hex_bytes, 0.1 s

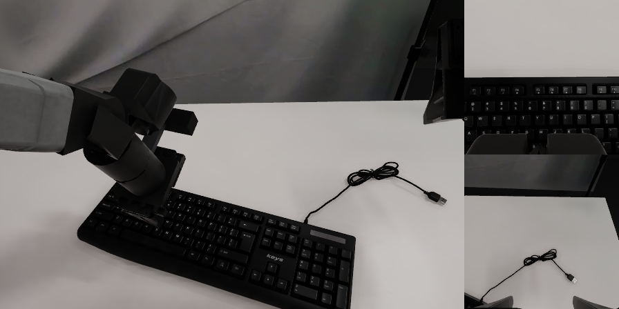R 281 230 320, 0 66 75, 100 -2 2, 74. L -126 408 296, 15 92 37, 94 -1 -34, 0. Camera 459, -1 67 74, 100 2 0

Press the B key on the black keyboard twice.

8008008008008008000037D880083580A7CD804FFF
